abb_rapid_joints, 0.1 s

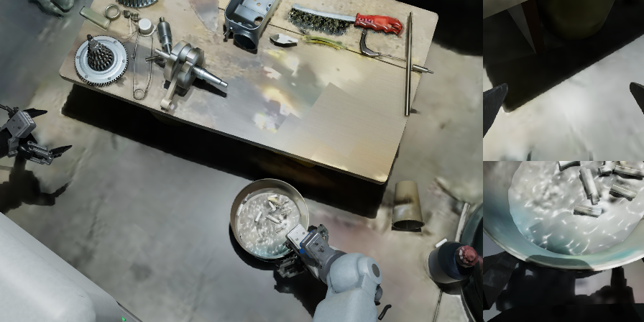R joints -40 44 -28 61 5 3 -46, 383 -259 44, 8 48 -88, 98 -17 0, 101. L joints 106 -19 -3 -110 -50 -15 -20, 274 306 196, 71 -22 -67, -29 -96 0, 101. Camera 155 -278 1476, 22 16 -96, 58 -82 0
T_ROB_R: MoveAbsJ [-40.0,44.5,-27.6,60.7,5.2,3.3,-45.8], vmax, fine, tool0;
T_ROB_R: g_MoveTo 101.4;
T_ROB_L: MoveAbsJ [106.2,-18.8,-2.8,-109.9,-50.0,-14.8,-20.2], vmax, fine, tool0;
T_ROB_L: g_MoveTo 101.4;

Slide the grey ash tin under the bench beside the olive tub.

T_ROB_R: MoveAbsJ [-41.9,45.2,-26.7,64.1,5.0,1.2,-44.3], vmax, fine, tool0;
